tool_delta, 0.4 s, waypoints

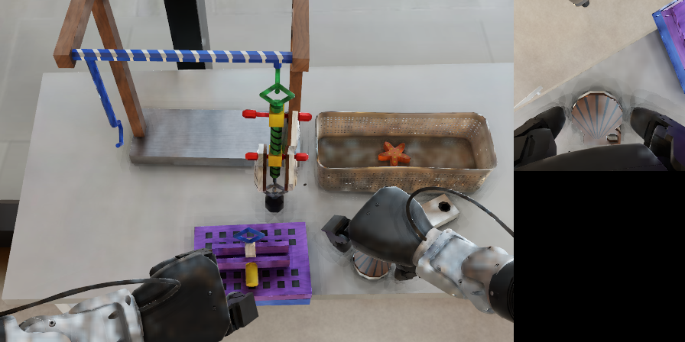R 132 689 316, 0 100 0, -87 0 50, 62, tips -25 61 126, -24 133 118, -53 60 57. L -77 620 234, 0 86 50, 100 0 -1, 57, tips 6 48 129, 6 115 134, 42 40 58. Camera 702, -2 83 55, 100 2 0

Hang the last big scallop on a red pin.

R501499502500500500502t500501500i500500500m500500500 L500501500500500500507t500500500i500499500
